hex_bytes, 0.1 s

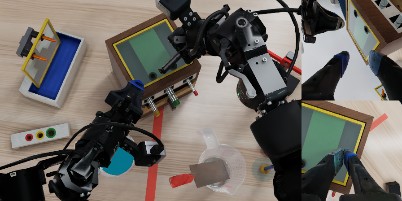R 42 634 311, -40 83 39, 69 0 72, 0. L -27 615 204, 41 41 82, -38 89 -25, 28. Camera 818, 0 96 29, 100 0 0

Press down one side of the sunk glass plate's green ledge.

8087F48037F3805816FFF800800800800800800B24
